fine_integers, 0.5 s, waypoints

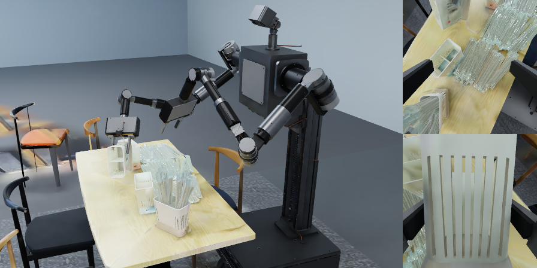R 702 -117 200, 27 61 -75, 88 -47 -7, 66. L 519 85 355, 23 -46 -86, -88 -47 2, 82. Camera 967 1666 927, -33 -88 -34, -94 35 0
70157,-11673,20042,-22503,-13041,-7959,6627,51920,8461,35492,23882,-14297,6397,8171

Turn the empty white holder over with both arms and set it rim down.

61918,-16324,24924,-16403,-11443,-10898,2569,50009,2475,34919,20321,-14350,8618,8173
